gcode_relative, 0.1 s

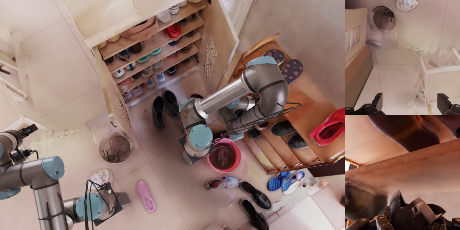R -56 -801 643, -44 -82 -36, 88 -47 0, 56. L 379 356 986, 47 -1 -88, 2 100 0, 87. Camera -148 -45 1979, 25 -16 -95, -53 -85 0

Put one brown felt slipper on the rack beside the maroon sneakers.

T1 G91 G1 X0.5 Y0.9 Z-0.9 A0.4 B-0.2 C0.0 S16.7
T2 G91 G1 X0.0 Y0.0 Z0.0 A0.0 B0.0 C0.0 S87.0
